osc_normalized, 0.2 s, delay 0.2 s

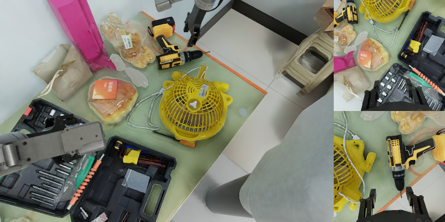R 468 -252 192, 17 11 -98, 76 -64 6, 58. L 409 218 321, 11 -49 -86, -74 54 -40, 49. Camera 175 201 758, 27 -31 -91, -76 -65 0

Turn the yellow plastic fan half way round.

[-0.075, 0.026, -0.014, -0.068, 0.029, 0.202, -0.59, 0.000, 0.000, 0.000, 0.000, 0.000, 0.000, -0.39]
